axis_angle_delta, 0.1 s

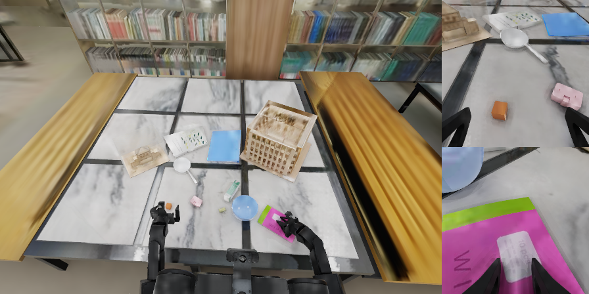R 435 -253 21, 67 55 -51, 65 -76 3, 30. L 432 357 133, 93 -1 -36, 0 -100 2, 99. Camera -107 51 1182, 68 3 -73, 5 -100 0

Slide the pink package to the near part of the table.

right position: -2.8 1.1 -1.3; rotation: -0.02 0.83 0.55 3.0; gripper: 3.0
left position: 0.0 0.0 0.0
